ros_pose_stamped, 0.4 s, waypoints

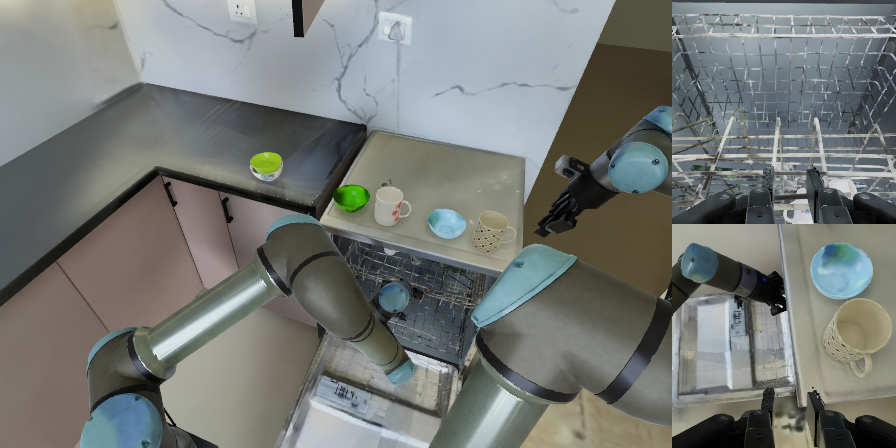R 697 -319 -427, 3 34 -94, 99 -11 0, 26. L 751 -27 -859, 71 0 -71, 0 100 0, 27. Camera -83 -106 199, 68 26 -69, 36 -93 0
right_pose: {position: {x: 0.6966, y: -0.3190, z: -0.4274}, orientation: {x: -0.732, y: -0.659, z: -0.129, w: 0.117}}
right_gripper: {position: 0.0264}
left_pose: {position: {x: 0.7510, y: -0.0266, z: -0.8590}, orientation: {x: 0.000, y: 0.924, z: 0.000, w: 0.383}}
left_gripper: {position: 0.0266}

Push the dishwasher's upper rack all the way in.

right_pose: {position: {x: 0.6968, y: -0.3191, z: -0.4274}, orientation: {x: -0.732, y: -0.658, z: -0.129, w: 0.117}}
left_pose: {position: {x: 0.7628, y: -0.0271, z: -0.8592}, orientation: {x: 0.000, y: 0.924, z: 0.001, w: 0.383}}
left_gripper: {position: 0.0262}
